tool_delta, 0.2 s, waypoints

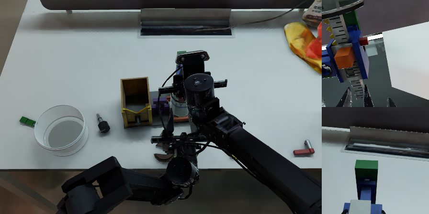R 68 617 482, -13 33 94, 99 2 13, 24. L 52 687 392, -8 -11 99, -98 -17 -10, 45. Camera 852, 0 86 51, 100 0 0

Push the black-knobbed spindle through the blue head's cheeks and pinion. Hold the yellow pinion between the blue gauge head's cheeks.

R501500500500499499501 L502517501509503522501
